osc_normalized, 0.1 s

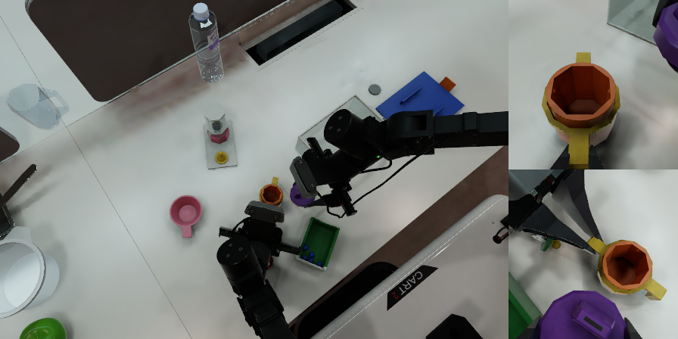R 321 82 96, 13 62 -77, 98 -21 -1, 52. L 339 163 36, 57 -66 -49, -75 -66 1, 12. Camera 206 291 772, 30 -21 -93, -57 -82 0

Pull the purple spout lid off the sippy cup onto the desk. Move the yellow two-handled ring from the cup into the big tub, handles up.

[-0.102, -0.115, -0.017, 0.002, -0.001, 0.055, 0.13, 0.000, 0.000, 0.000, 0.000, 0.000, 0.000, 1.00]
